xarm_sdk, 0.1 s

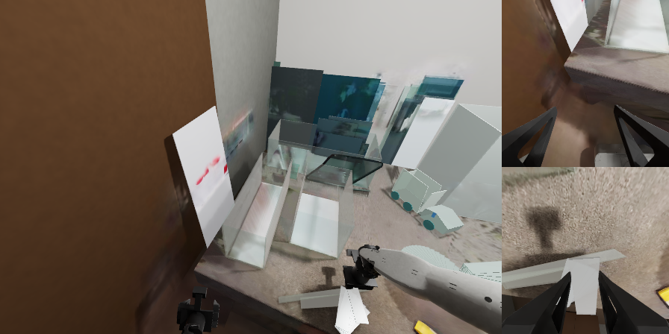R 494 -337 53, 0 -2 -100, -11 -99 2, 43. L 434 242 62, 77 5 -63, -3 -99 -11, 89. Base. Camera 153 61 908, 79 0 -61, 0 -100 0
right.set_servo_cartesian([494.0, -336.9, 53.2, 179.0, -0.2, -6.5])
right.set_gripper_position(404)
left.set_servo_cartesian([433.6, 242.4, 62.0, -170.0, -49.9, -9.3])
left.set_gripper_position(840)
base.move(0.0, 0.0, 0.0)

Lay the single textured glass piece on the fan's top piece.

right.set_servo_cartesian([488.5, -326.8, 53.2, 179.3, -0.4, -10.8])
right.set_gripper_position(347)
left.set_servo_cartesian([433.5, 242.5, 61.7, -170.0, -49.9, -9.3])
left.set_gripper_position(839)
base.move(-0.2, -0.1, 0.0)
